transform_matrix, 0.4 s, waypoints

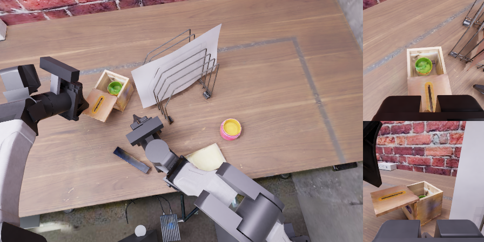R 448 87 69, 91 40 -6, 40 -91 0, 0. L 486 219 127, 52 -44 -73, -60 -80 4, 0. Camera 166 -21 773, 33 -4 -94, -17 -99 -2
right matrix: 0.053 0.404 0.913 0.448 0.027 -0.915 0.403 0.087 0.998 0.004 -0.059 0.069; gripper: 0.000
left matrix: 0.602 -0.603 0.524 0.486 -0.419 -0.797 -0.436 0.219 0.680 0.043 -0.732 0.127; gripper: 0.000

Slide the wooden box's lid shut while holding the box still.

right matrix: 0.051 0.405 0.913 0.448 0.028 -0.914 0.405 0.087 0.998 0.005 -0.058 0.069
left matrix: 0.500 -0.682 0.534 0.497 -0.457 -0.731 -0.507 0.201 0.736 0.010 -0.677 0.131
